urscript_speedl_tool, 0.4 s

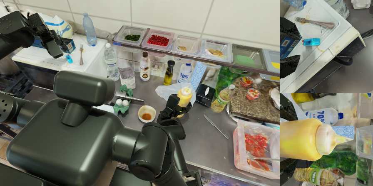R 284 802 596, 64 23 73, 75 0 -66, 80. L -457 570 751, -13 89 43, -85 13 -51, 39. Camera 959, 0 78 62, 100 0 0

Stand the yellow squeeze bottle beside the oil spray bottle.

speedl(in_tool([0.000, 0.000, 0.001, 0.01, 0.00, -0.01]), a=5) # right
rq_move(151) # right
speedl(in_tool([0.000, 0.000, 0.000, 0.00, 0.00, 0.00]), a=5) # left
rq_move(148) # left
